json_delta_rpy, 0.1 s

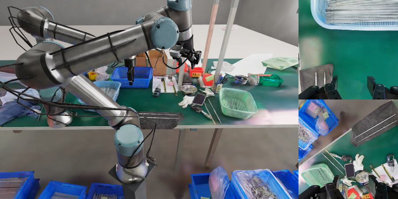R 375 -364 414, 48 1 -88, 0 100 1, 60. L 421 37 183, -8 -8 -99, 84 53 -11, 60. Camera -325 -636 706, 68 48 -56, 57 -82 0

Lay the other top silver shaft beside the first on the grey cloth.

{"done": true}
